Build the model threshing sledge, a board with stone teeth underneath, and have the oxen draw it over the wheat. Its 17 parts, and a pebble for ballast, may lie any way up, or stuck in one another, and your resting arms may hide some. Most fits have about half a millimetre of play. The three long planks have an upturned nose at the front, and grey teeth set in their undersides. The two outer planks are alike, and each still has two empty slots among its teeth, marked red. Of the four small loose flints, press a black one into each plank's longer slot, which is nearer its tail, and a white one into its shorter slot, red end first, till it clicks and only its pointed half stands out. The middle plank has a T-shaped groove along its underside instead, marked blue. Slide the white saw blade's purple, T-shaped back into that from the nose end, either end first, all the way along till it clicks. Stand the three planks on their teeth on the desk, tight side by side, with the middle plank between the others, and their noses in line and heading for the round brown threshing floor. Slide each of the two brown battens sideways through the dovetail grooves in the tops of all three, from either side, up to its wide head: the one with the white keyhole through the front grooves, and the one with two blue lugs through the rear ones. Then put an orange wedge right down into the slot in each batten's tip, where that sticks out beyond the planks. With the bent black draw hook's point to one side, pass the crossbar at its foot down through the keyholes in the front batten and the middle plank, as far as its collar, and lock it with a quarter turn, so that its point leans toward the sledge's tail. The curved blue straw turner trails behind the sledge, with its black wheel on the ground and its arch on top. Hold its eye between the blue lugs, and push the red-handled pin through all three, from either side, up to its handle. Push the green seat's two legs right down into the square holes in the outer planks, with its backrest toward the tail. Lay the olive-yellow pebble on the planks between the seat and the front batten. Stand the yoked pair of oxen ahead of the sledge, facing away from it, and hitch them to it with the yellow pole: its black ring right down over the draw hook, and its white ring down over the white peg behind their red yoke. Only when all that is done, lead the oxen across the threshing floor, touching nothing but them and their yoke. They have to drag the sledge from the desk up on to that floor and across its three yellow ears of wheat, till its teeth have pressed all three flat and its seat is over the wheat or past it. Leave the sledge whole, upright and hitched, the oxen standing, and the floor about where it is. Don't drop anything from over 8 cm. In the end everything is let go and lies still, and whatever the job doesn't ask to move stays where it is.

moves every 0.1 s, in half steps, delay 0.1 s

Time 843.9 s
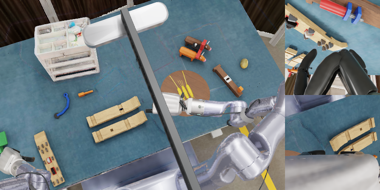C569 R513777340466593488406466500032e612703325 L391792301531581549407517532063e400690262

L521502502491466501500
L524506499490466503500
L525508497490466503500
L532510496492466503500
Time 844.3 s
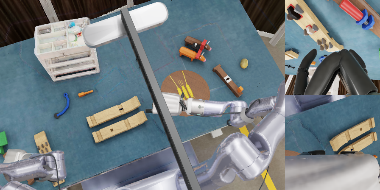C569 R513777340466593488406466500032e612703325 L394793300517585549401516506063e405696272

L533512494491466505500
L540518490491468507500e545544555
L543520489491466507500e550546552
L546522486491470507500
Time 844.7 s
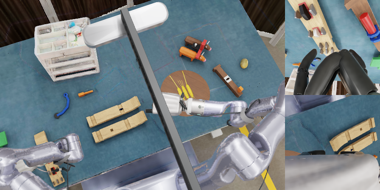C569 R513777340466593488406466500032e612703325 L400795298499588547403510480063e412704282

L542520487493476506500
L540518486494482504500
L523510492497490503500
L520510493497492503500
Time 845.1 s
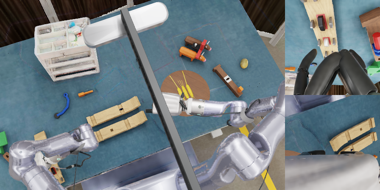C569 R513777340466593488406466500032e612703325 L407798296490590543406505466063e420711288

L517510494497488503500e526506521
L522512494497490501500e528502522
L517508496499492504500
L516508493497492503500
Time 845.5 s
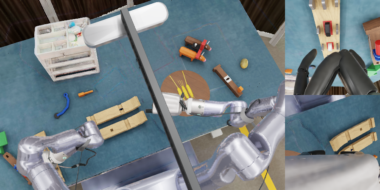C569 R513777340466593488406466500032e612703325 L409800295484590541409502459063e424713290

L516508493497492501500
L515508495497492501500
L512506496e518496514
L507502499e511492511
